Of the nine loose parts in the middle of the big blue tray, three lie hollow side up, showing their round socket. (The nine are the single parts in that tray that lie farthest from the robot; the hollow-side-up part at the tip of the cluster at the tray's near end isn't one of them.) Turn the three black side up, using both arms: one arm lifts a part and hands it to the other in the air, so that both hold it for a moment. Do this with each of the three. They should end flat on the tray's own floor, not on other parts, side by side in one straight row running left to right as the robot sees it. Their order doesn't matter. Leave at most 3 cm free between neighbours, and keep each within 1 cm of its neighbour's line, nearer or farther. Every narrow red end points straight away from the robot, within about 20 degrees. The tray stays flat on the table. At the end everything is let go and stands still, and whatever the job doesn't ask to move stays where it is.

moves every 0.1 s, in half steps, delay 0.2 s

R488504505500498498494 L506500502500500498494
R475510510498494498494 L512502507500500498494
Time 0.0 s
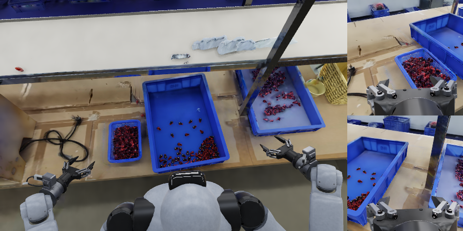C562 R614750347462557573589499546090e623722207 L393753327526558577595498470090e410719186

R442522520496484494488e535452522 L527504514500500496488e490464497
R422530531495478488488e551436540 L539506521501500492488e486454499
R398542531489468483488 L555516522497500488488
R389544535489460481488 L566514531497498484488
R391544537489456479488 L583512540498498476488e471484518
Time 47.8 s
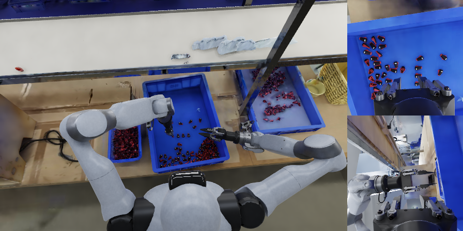C562 R532750360402491515490599490041e637684307 L497774368516599502492500600038e428647320

done
